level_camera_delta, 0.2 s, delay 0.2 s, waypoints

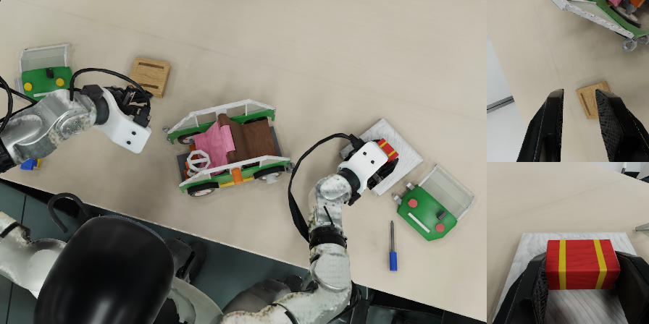R 279 895 303, 76 27 59, 62 -3 -78, 46. L -172 756 345, 53 73 43, -50 68 -54, 25. Camera 928, 0 95 30, 100 0 0

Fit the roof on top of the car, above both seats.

R496478505503499500454 L500500500500500500499
